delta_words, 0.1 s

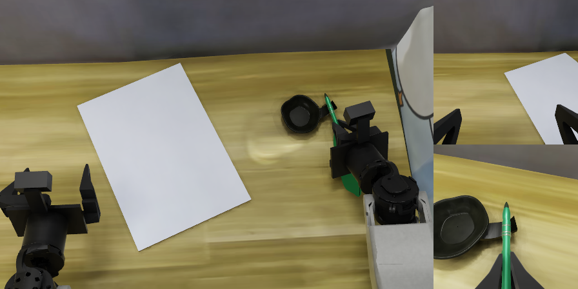R 221 934 412, -25 51 82, 95 -1 30, 7. L -246 818 282, -5 35 93, 100 1 5, 89. Camera 952, 0 93 38, 100 0 0

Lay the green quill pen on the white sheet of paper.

R left 1 up 8 near 1 tipaway 0 close 7
